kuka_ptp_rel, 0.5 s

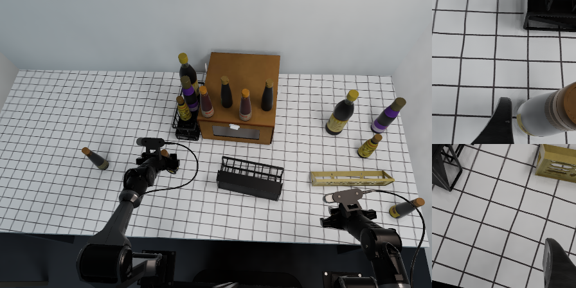R joints 6 48 -36 10 51 -13, 205 -252 178, 49 14 -86, 26 -97 -1, 24. L joints -1 81 -43 -7 18 8, 355 313 138, 63 2 -78, 1 -100 -1, 68. Camera -6 2 1029, 42 13 -90, 11 -99 -10

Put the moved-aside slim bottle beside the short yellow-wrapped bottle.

L: PTP_REL {A1 -0.09, A2 0.57, A3 -0.09, A4 -0.06, A5 -0.50, A6 0.01}
L: GRIP(69.9)
